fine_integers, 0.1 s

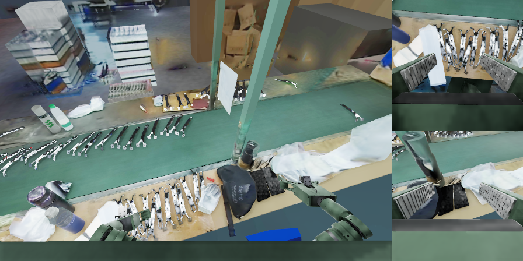R 491 -426 215, 75 -1 -66, -2 -100 0, 85. L 320 255 208, 38 14 -92, 34 -94 0, 85. Base. Camera 114 1 938, 68 0 -73, 0 -100 0
49121,-42589,21490,28529,-292,13004,8520,32010,25487,20760,-29621,-5277,-6225,8520,0,0,0

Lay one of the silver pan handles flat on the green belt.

49127,-42602,21498,28537,-275,12998,8520,31985,25487,20748,-29627,-5287,-6212,8520,909,328,-159
